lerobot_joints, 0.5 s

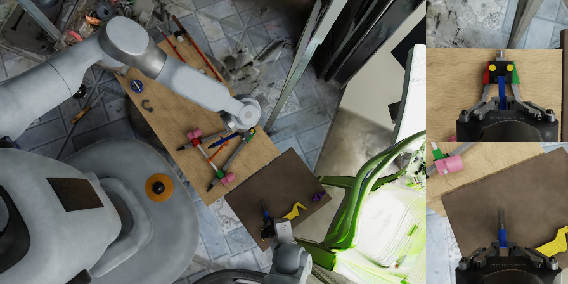R joints -19 30 -57 77 33 -17 -34, 433 -301 188, 15 35 -92, 91 -42 -1, 13. L joints -8 -80 77 -62 -154 27 -59, 526 -2 242, 6 1 -100, 2 -100 0, 12. Camera 279 -181 1424, 13 17 -98, 81 -58 0
{"right_j1.pos": -18.7, "right_j2.pos": 30.5, "right_j3.pos": -57.2, "right_j4.pos": 76.9, "right_j5.pos": 33.0, "right_j6.pos": -16.5, "right_j7.pos": -33.7, "right_grip.pos": 13, "left_j1.pos": -7.6, "left_j2.pos": -80.5, "left_j3.pos": 77.2, "left_j4.pos": -62.0, "left_j5.pos": -153.6, "left_j6.pos": 26.5, "left_j7.pos": -59.1, "left_grip.pos": 12}

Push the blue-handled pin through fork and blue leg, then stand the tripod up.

{"right_j1.pos": -12.5, "right_j2.pos": 36.3, "right_j3.pos": -57.0, "right_j4.pos": 74.8, "right_j5.pos": 29.6, "right_j6.pos": -15.9, "right_j7.pos": -41.4, "right_grip.pos": 0, "left_j1.pos": -4.8, "left_j2.pos": -79.7, "left_j3.pos": 72.0, "left_j4.pos": -62.1, "left_j5.pos": -150.3, "left_j6.pos": 27.8, "left_j7.pos": -62.0, "left_grip.pos": 0}
